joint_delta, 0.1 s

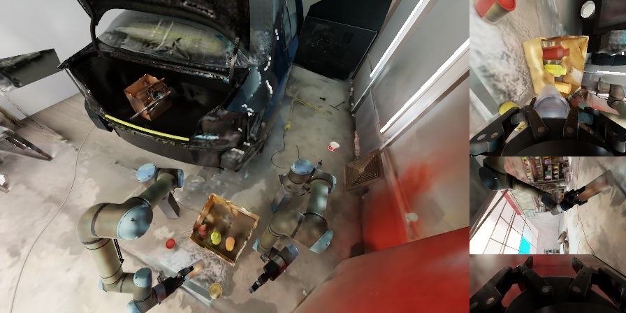R joints -126 -16 97 -269 -113 -89, -583 -89 487, -51 85 12, -10 7 -99, 87. L joints 262 -37 101 -111 -52 -64, -473 238 307, 46 -69 -56, 42 -39 82, 66. Camera -578 33 1508, 63 -8 -77, -7 -100 4

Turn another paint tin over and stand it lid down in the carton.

R500500500500500500501 L473454508645596485460
